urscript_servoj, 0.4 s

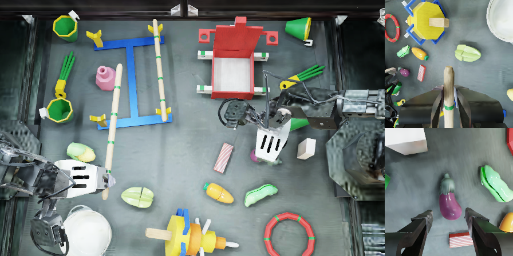R joints -15 -6 42 14 57 -1, 21 -208 65, -19 0 -98, -91 36 18, 42. L joints -20 -23 34 10 52 69, -76 147 206, -3 -48 -88, 5 88 -48, 9. Camera -151 -21 908, 26 0 -97, 0 -100 0
servoj([-0.2642, -0.1050, 0.7281, 0.2459, 0.9869, -0.0156]) # right
rq_move(80) # right
servoj([-0.3425, -0.4085, 0.5925, 0.1761, 0.9136, 1.1973]) # left
rq_move(217) # left

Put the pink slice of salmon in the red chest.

servoj([-0.2529, -0.0656, 0.6766, 0.1696, 1.1604, 0.0004]) # right
rq_move(35) # right
rq_move(255) # left
